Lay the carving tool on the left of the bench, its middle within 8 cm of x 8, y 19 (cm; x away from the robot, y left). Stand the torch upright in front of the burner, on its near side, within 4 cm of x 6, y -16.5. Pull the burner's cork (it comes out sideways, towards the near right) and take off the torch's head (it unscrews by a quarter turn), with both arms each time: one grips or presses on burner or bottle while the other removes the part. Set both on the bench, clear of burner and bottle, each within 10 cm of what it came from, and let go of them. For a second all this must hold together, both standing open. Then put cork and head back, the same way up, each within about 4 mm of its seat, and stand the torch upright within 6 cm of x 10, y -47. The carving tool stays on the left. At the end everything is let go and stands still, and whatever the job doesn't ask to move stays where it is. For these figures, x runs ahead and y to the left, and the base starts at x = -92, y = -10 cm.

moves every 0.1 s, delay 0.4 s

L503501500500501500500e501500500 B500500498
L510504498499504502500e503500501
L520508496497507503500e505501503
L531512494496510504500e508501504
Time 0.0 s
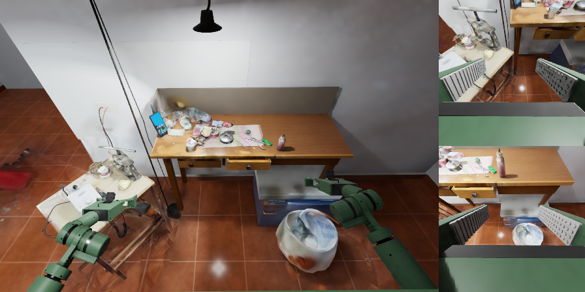C545 R600691390500569572600501499086e607641252 L393700375500567574600502498087e387644235 E500545

L540513492496514506500e511501505
L548515489495517507500e513501506
L555515487495520507500e514501507
L561513485496523508500e515500508
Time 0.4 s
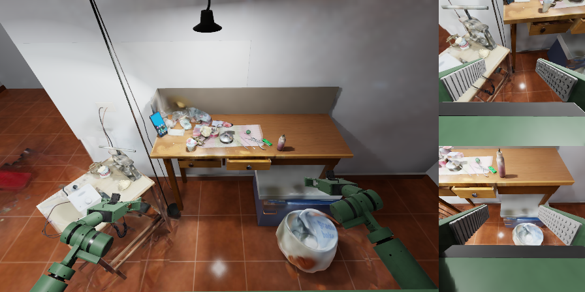C545 R600691390500569572600501499086e607641252 L401703373505570571599506488087e389644236 E500545

L565511482497525508500e517500508
L568509480497527508500e518499508
L570506478498528508500e519499510
L570502476500529508500e519498509
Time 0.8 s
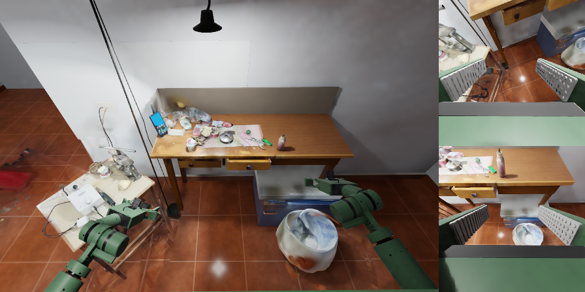C545 R600691390500569572600501499086e607641252 L424710367517576563589516458087e395645238 E500545

L567500474501530507500e519498508
L564497473502530506500e518497508
L561494474503529506500e518497508
L556493474504527506500e517496508
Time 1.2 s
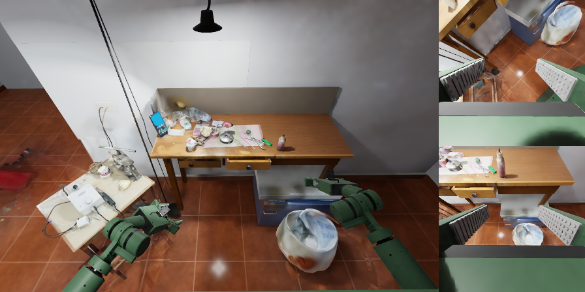C545 R600691390500569572600501499086e607641252 L454713358531581550560524424087e403644242 E500545

L549492475504525504500e515496507
L542492477504523503500e513496506
L536492480504519503500e512497506
L528493484503515503500e510497505
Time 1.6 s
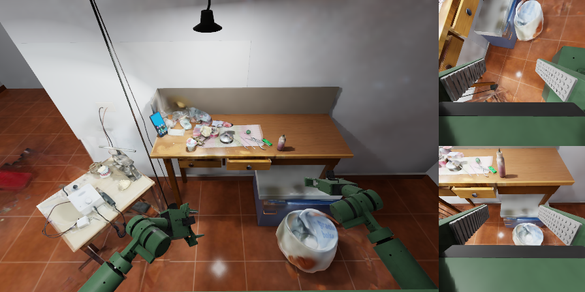C545 R600691390500569572600501499086e607641252 L481711346543583537519532407087e410643245 E500545

L520494489503512502500e507498504
L511496494502507500500e504499502
L504499497e501500500
hold
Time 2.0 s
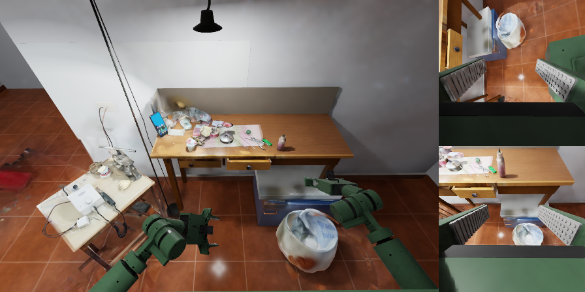C545 R600691390500569572600501499086e607641252 L496708337548583528489537408087e415642247 E500545

hold
hold
hold
R501501499e501500498
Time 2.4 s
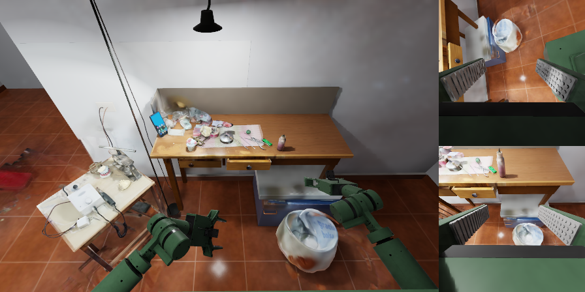C545 R600691390500569572600501499086e607641251 L499707335550583526484539409087e416641248 E500545

R505504496502500499500e503501492
R509509492503500498500e506502483
R512514486504499497500e509502476
R513516481506498496500e511502468
R511518475506496496500e513500462
R507518469506494496500e515498459
R502518464506492496500e516495456
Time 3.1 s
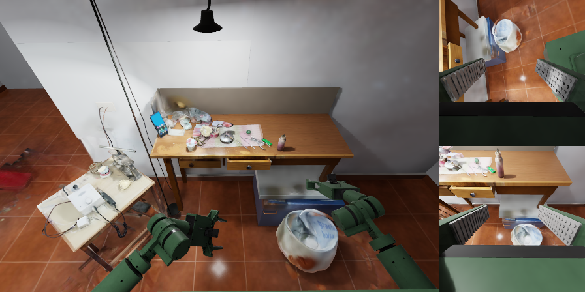C545 R603694387501566575600498500086e610642245 L499707335550583526484539409087e416641248 E500545

R495518457505490497500e517491454
R487517450505488498500e518487453
R480516445504486499500e517484454
R474516440502485501500e516481457
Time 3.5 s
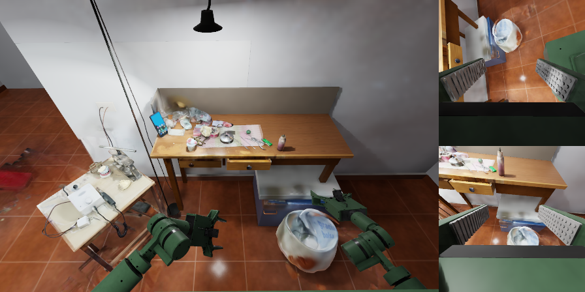C545 R606700375498557582599492508086e616641228 L499707335550583526484539409087e416641248 E500545

R469513437501484502500e516479460
R467511435500484503500e515478464
R468509436499485504500e514478469
R470506441498487504500e512479474
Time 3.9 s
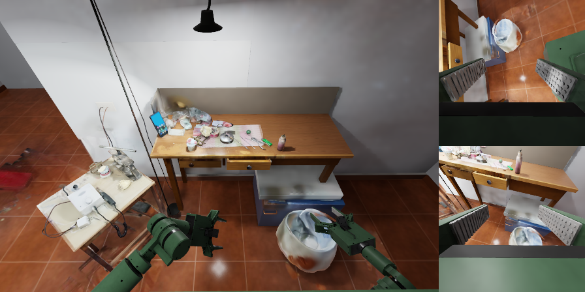C545 R597706352481551584596491528086e623635209 L499707335550583526484539409087e416641248 E500545

R475503449498489504500e509482480
R481501461498492503500e506487485
R490502477498495501500e504492492
R496500492e502497498
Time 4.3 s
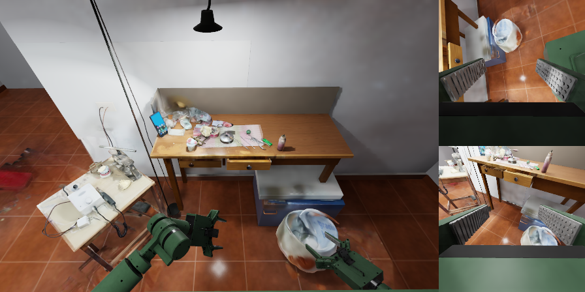C545 R583709326459550577587496549086e629626196 L499707335550583526484539409087e416641248 E500545

hold
hold
hold
hold
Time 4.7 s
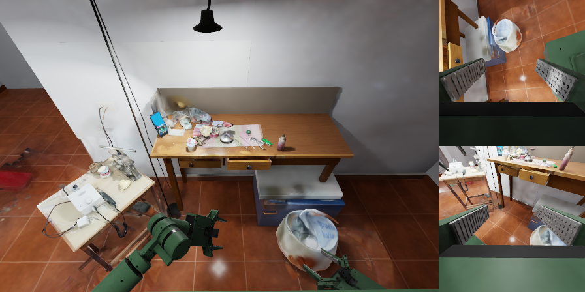C545 R578710315452550572583500556086e631622191 L499707335550583526484539409087e416641248 E500545

B505500499
B510500499
B515500499
B518500499
B519499499
B519499498
B519499498
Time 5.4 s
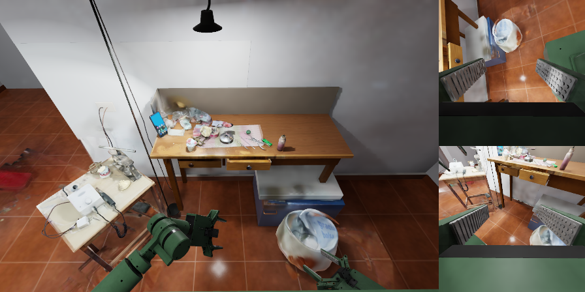C545 R578709316452550572583500556086e631622192 L499707336550583526484539409087e416641249 E500545

B519499498
B519499499
B519499499
B519499499
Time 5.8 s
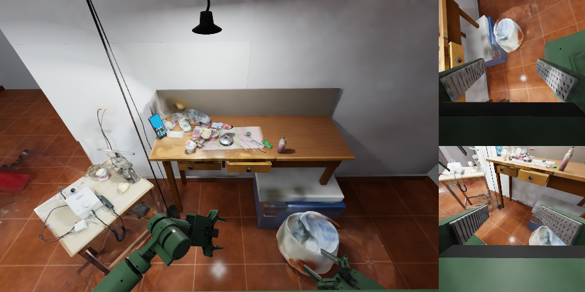C545 R578707318452550572583500556086e631620195 L500705339550583526484539409087e417639251 E500545

B519499498
B519498498
B519498498
B519498499
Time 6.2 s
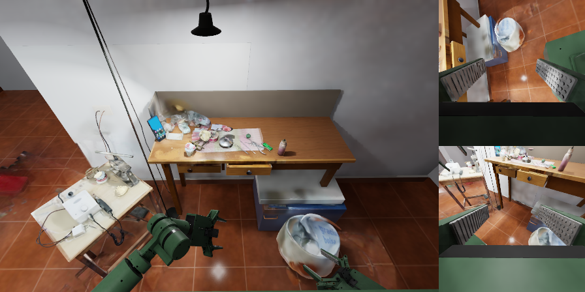C545 R581709317452550572583500556086e634622193 L503707338550583526484539409087e420641251 E500545

B519498499
B519499499
B519499498
B519499498
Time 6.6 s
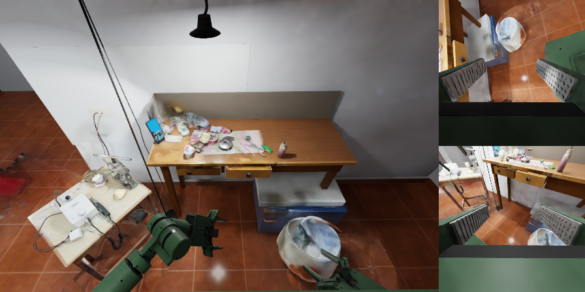C545 R579709316452550572583500556086e633622192 L501707337550583526484539409087e418641249 E500545

B519498498
B519498499
B519498499
B519498498
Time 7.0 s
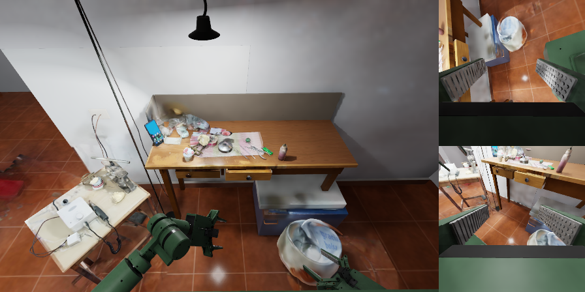C545 R583712317452550572583500555086e635625193 L505710339550583526483539409087e421644252 E500545

B519499498
B519499498
B519499499
B519498499
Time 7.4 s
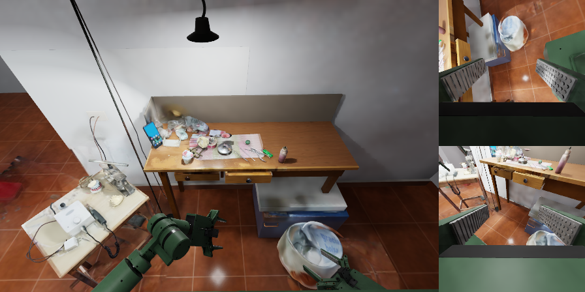C544 R581708316452550572583500556086e635621193 L503706337550583526484539409087e420640249 E500545

B519498499
B519498498
B519498498
B519499498
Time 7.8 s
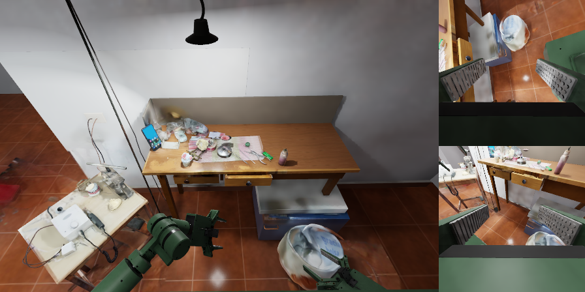C544 R583708318452550572583500556086e637621194 L504706339550583526484539409087e422640251 E500545

B519499499
B519499499
B519498499
B519498498
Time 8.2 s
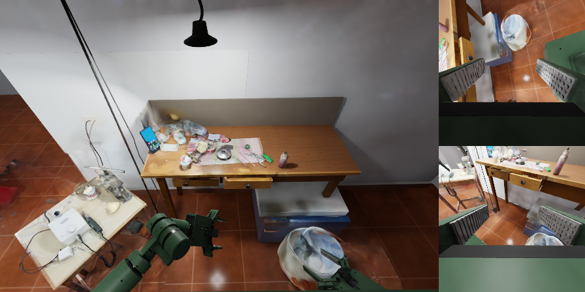C545 R583708311453550572584500555086e634621187 L504706333550583526482539409087e420640247 E500545

B519498498
B519498498
B519499498
B519499499
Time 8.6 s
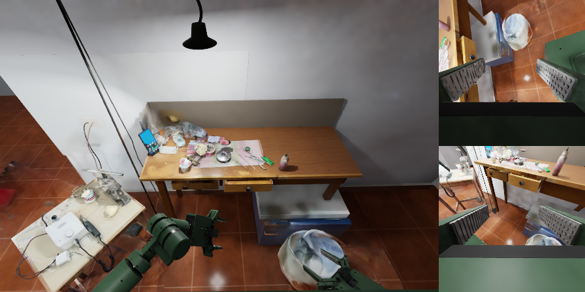C545 R581709315452550572583500556086e634622191 L502707336550583526483539409087e419641249 E500545

B519499499
B519498499
B520498498
B520498498
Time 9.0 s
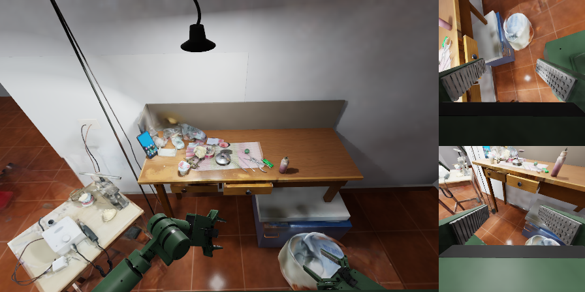C544 R580710317451550571583500556086e633622193 L501707337550583527484539409087e419641249 E500545

B520498498
B519499499
B519499499
B519499499
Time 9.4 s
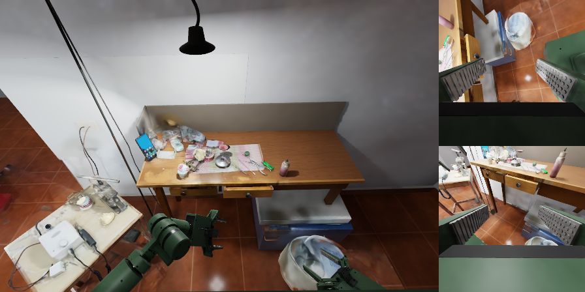C545 R580711313452550572583500556086e634624190 L502709334550583526484539409087e419643246 E500545

B519498498
B519498498
B519498499
B519498499
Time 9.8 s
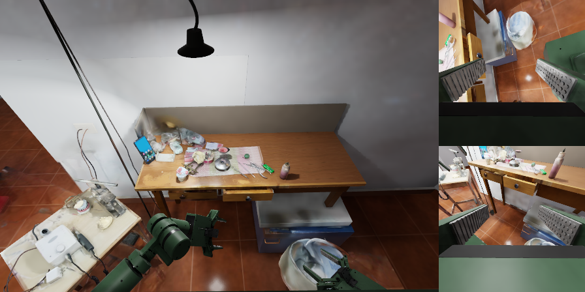C544 R576706313452550572583500556086e630618189 L498703333550583526484539409087e415637246 E500545

B519498499
B519499498
B519499498
B519499498
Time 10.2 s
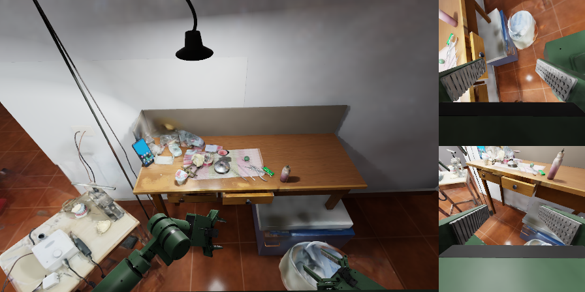C545 R582713316450550571582500558086e638626193 L504711335549583527486539409087e422645246 E500545

B519498498
B519498499
B519498499
B519498499
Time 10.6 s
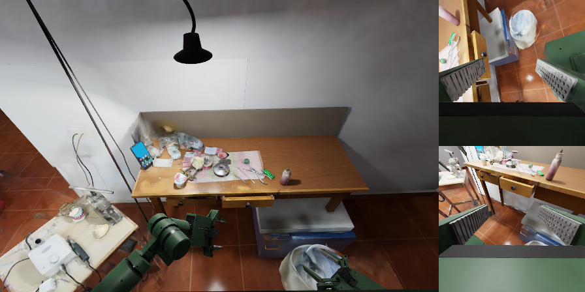C544 R582709316452550572583500556086e635621192 L503706337550583526484539409087e420641249 E500545

B519499499
B519499498
B519499498
B519498498
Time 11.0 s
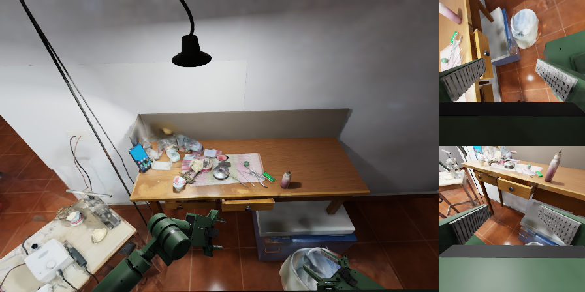C545 R580709315452550572583500556086e634621191 L502706335550583526484539409087e419641248 E500545

B519498499
B519498499
B519498499
B519499498
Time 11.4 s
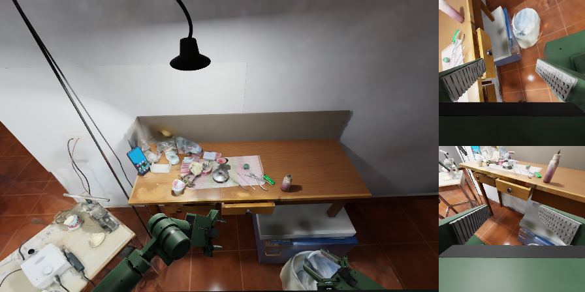C544 R579708316453550572584500555086e631621192 L501706338550583526483539409087e417640252 E500545

B519499498
B519499498
B519498499
B519498499
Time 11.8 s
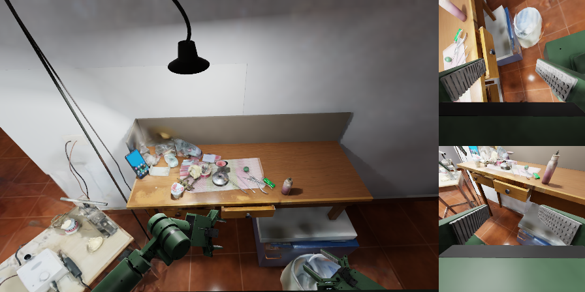C545 R581708314451550571583500556086e635621191 L503706335550583527484539409087e420640247 E500545

B519498498
B519498498
B519498498
B519498499
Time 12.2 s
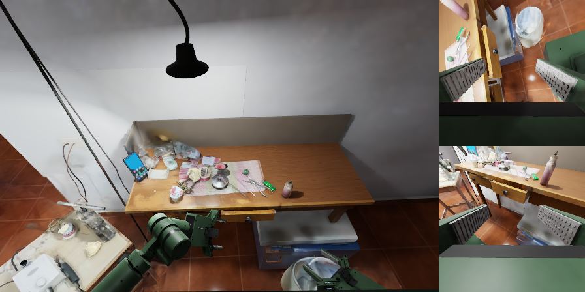C545 R580711315452550572583500556086e633623191 L501708335550583526484539409087e419642248 E500545

B519499499
B519499499
B519499498
B519498498
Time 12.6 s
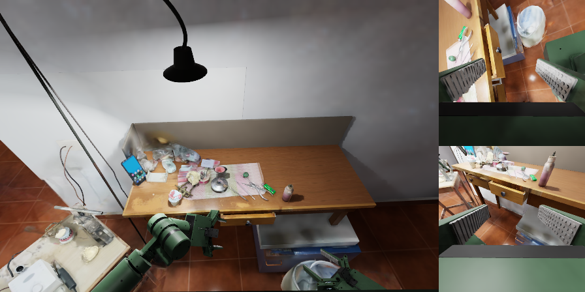C545 R580708313452550572583500555086e633621189 L502706334550583526483539409087e418640248 E500545

B519498498
B519498499
B519498499
B520499499
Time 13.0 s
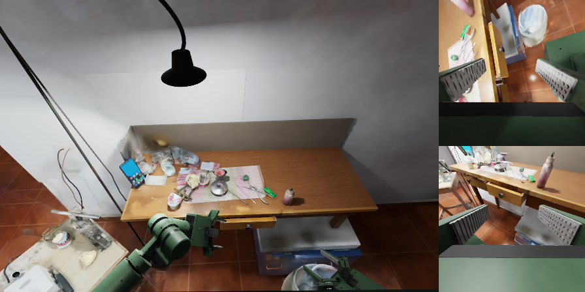C545 R580709317451550571582500557086e634622194 L502707337550583527484539409087e419641249 E500545

B520499499
B520499498
B519498498
B519498498
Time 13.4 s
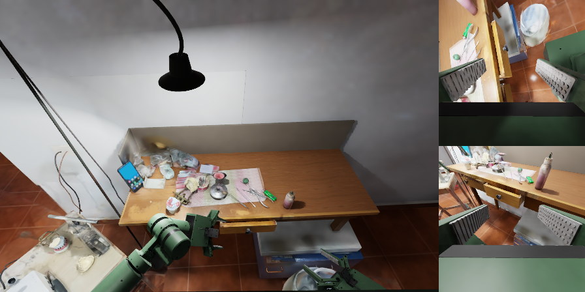C544 R583708318451550571583500556086e636620195 L504705338550583527484539409087e421639251 E500545

B519498498
B519498499
B519499499
B519499499
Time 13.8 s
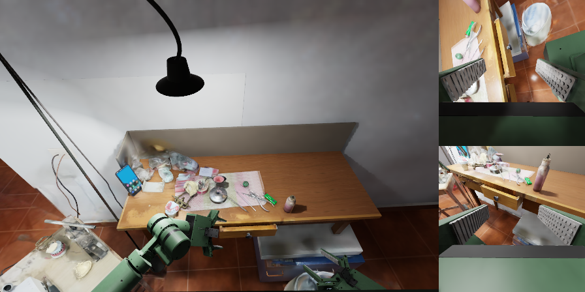C545 R581711316451550571582500557086e636623193 L502708336550583527485539409087e420643248 E500545

B519499498
B519498498
B519498498
B519498499
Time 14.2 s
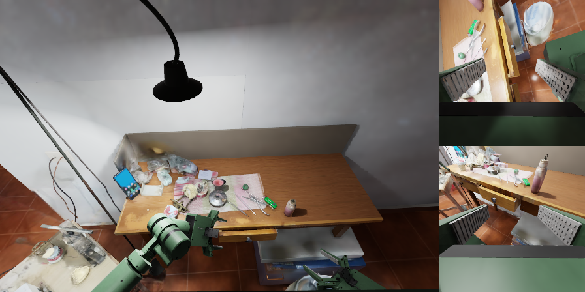C544 R582708320451550571582500557086e636620197 L503705340550583527485539409087e421639252 E500545

B519498499
B519499499
B519499498
B519499498
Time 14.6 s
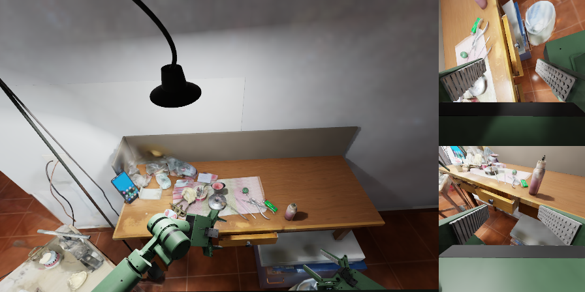C544 R580708317450550571582500558086e636621195 L502706336549583527486539409087e420640248 E500545

B519498498
B519498499
B519498499
B519498499
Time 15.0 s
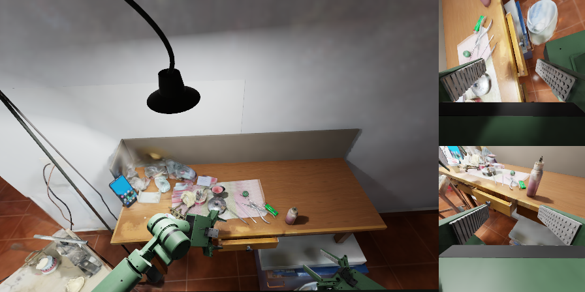C545 R580706313452550572583500555086e633618189 L502703334550583526483539409087e419637247 E500545

B519499498
B519499498
B519499498
B519498498
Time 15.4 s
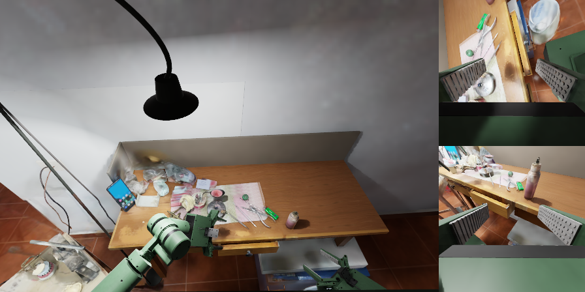C545 R580707317451550571582500557086e635619194 L502705337550583527485539409087e419639249 E500545

B519498499
B519498499
B519498499
B519499498
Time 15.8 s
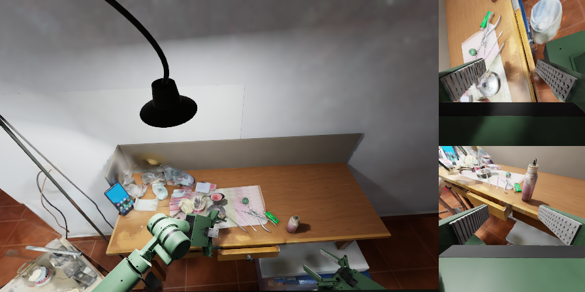C544 R581706317452550572583500556086e634619194 L503704338550583526484539409087e420638251 E500545

B519499498
B520499498
B520498499
B520498499
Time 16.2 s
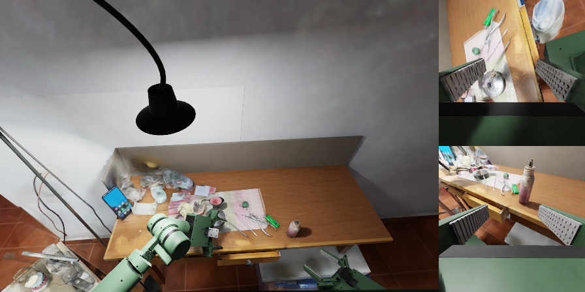C545 R580709317452550572583500556086e633622193 L502707338550583526484539409087e418641251 E500545

B519498499
B519498498
B519499498
B519499498
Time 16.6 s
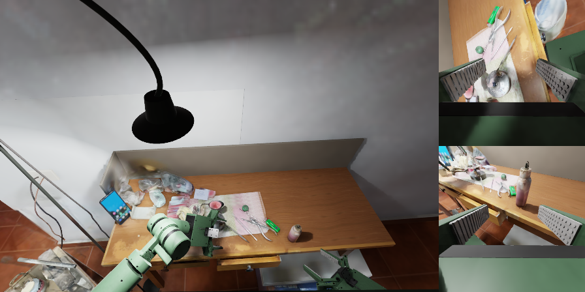C545 R582708318451550571582500557086e636621195 L503706338550583527485539409087e421640250 E500545

B514499499
B509499499
hold
hold
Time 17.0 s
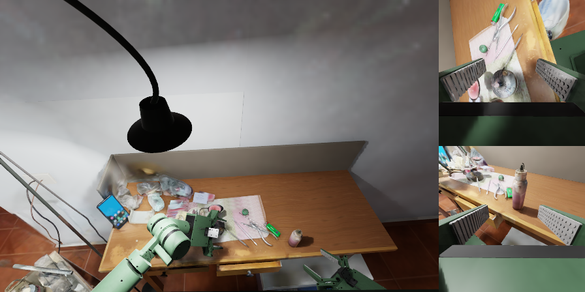C545 R581712314452550572583500556086e635624190 L503709334550583526484539409087e420644246 E500545

hold
hold
L501502501500501501500e502499504
L506507502500505504500e507495514
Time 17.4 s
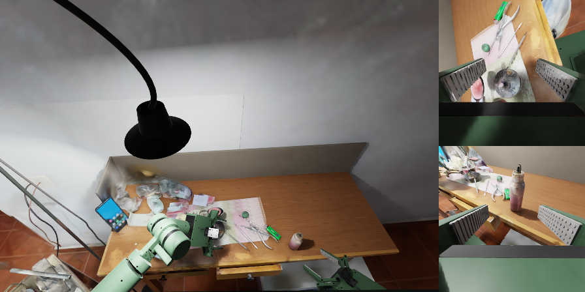C544 R582707316451550571582500557086e636620193 L503705336550583527485539409087e421639250 E500545

L511511504499510507500e512491526
L514513506499513508500e516486535
L513513508499515510500e517481539
L509511507499515511500e518477540
L505507507499515511500e518476536
L501505505499513510500e516476531
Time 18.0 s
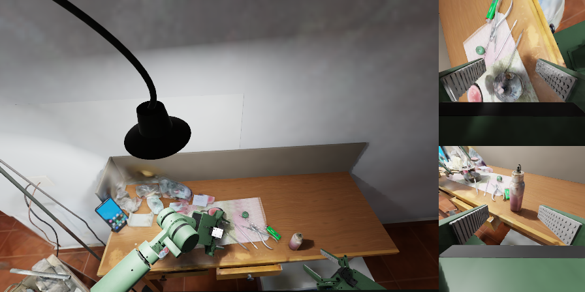C544 R582707316451550571582500557086e636620193 L507710337545587519469535412087e425635258 E500545

L498502505499510507500e512481523
L498501503500506504500e507488513
Le503495505
hold
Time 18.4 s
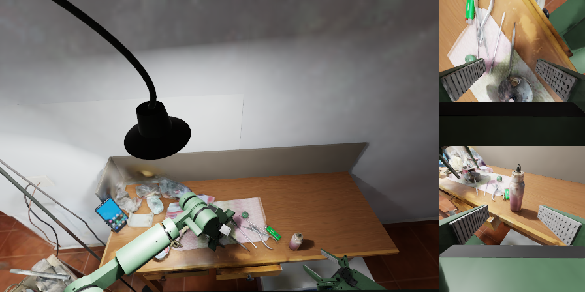C544 R582707316451550571582500557086e636620193 L509715339533594508446526420087e432627272 E500545

hold
hold
hold
R498503505 L500500500500500501494
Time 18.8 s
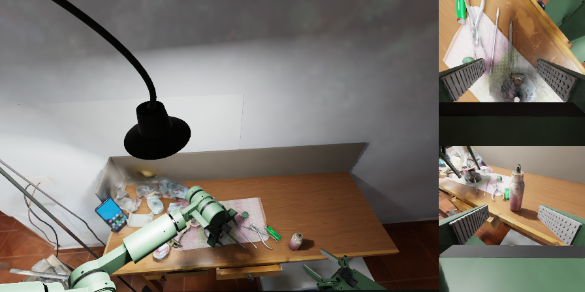C544 R582707316451550571582500557086e636620194 L509715340530595507440524423087e434623276 E500545

R496505510 L500500500500500500494
R495504512 L500500500500500500487
R497502508 L499501499500500500487e494499506
R497502508500501501494 L500500500500500500487e493499508
R495504510500501501494 L498501501500500501487
R494505512500500500492 L500500500500500500487
